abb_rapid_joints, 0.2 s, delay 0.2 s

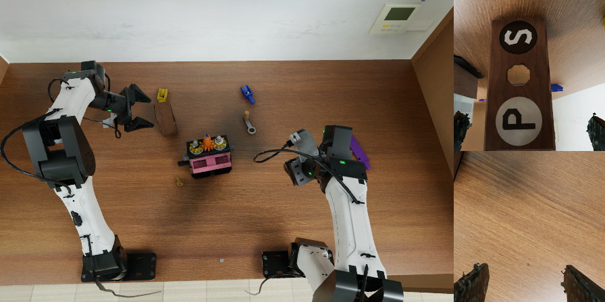R joints -12 63 45 -47 -18 -33, 257 -247 144, 45 21 -86, 43 -90 0, 56. L joints 8 128 103 -62 46 -91, 456 196 110, 16 -71 -68, 98 17 5, 90. Camera -46 -36 878, 43 -2 -90, -2 -100 2
T_ROB_R: MoveAbsJ [-11.9,62.8,44.7,-46.6,-17.8,-33.0], vmax, fine, tool0;
T_ROB_R: g_MoveTo 56.0;
T_ROB_L: MoveAbsJ [8.1,127.7,103.4,-61.6,46.5,-91.5], vmax, fine, tool0;
T_ROB_L: g_MoveTo 90.3;

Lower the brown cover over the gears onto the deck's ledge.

T_ROB_R: g_MoveTo 56.7;
T_ROB_L: MoveAbsJ [7.4,129.0,100.3,-58.6,49.7,-93.5], vmax, fine, tool0;
T_ROB_L: g_MoveTo 91.4;
